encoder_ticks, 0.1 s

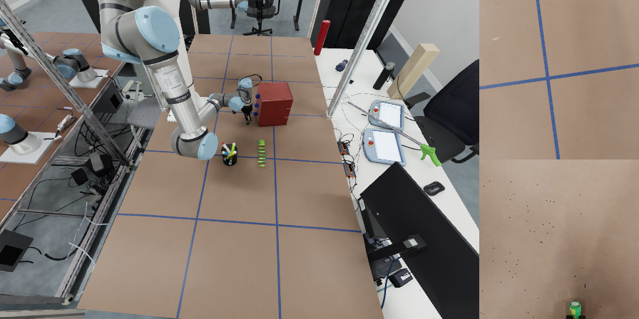R joints 28 -57 91 -81 104 -125, 420 -128 23, 8 2 -100, -26 97 0, 9. L joints -87 -85 -109 -90 -133 -3, 479 746 289, 12 2 -99, -17 -99 -4, 88. Camera 431 -1133 1009, -4 58 -82, 100 6 0
2361,1396,3089,1132,3237,629,9,1053,1083,807,1019,531,2015,88

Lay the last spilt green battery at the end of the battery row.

2389,1370,3164,1077,3254,624,0,1053,1083,807,1019,531,2015,88
